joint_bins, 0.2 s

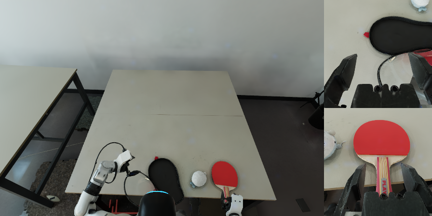R joints 47 -75 16 -2 74 -41 1, 183 -363 52, 91 -12 -39, -12 -99 2, 58. L joints -35 76 -17 -9 -53 41 -54, 296 138 162, 34 -73 -59, -89 -45 4, 84. Camera -73 -16 1034, 67 1 -74, 1 -100 -1

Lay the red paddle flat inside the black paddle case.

128 126 128 126 131 133 127 177 129 130 127 136 132 120 118 254
